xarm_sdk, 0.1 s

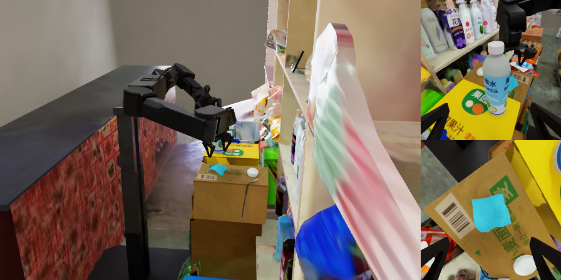R 335 -96 294, -7 9 -99, 61 79 3, 99. L 283 165 415, 47 -85 -26, -88 -48 -4, 99. Camera 488 -1763 964, -10 93 -34, 99 11 0
right.set_servo_cartesian([335.2, -96.5, 294.4, 178.5, -6.6, 142.3])
right.set_gripper_position(842)
left.set_servo_cartesian([283.3, 164.8, 415.5, -172.2, -75.0, -69.1])
left.set_gripper_position(845)

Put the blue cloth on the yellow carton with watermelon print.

right.set_servo_cartesian([331.7, -88.3, 282.3, 179.3, -6.2, 147.7])
left.set_servo_cartesian([285.2, 160.1, 399.1, -178.4, -74.9, -65.1])
left.set_gripper_position(842)
